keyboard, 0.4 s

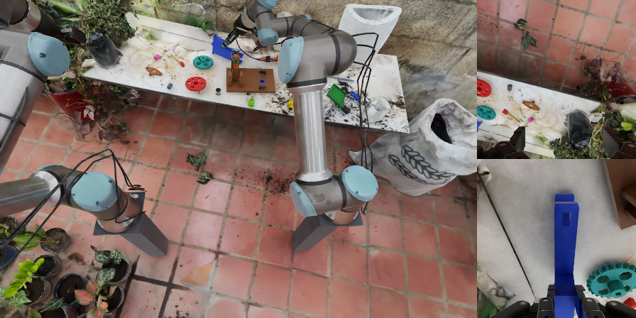R -42 848 1132, -56 80 23, -41 -3 -91, 25. L -500 548 698, -1 86 51, -100 2 -6, 88. Camera 944, 2 87 50, 100 -2 0

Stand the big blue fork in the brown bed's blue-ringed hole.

R> d60 r33 s22 i11 q11 l3 x25
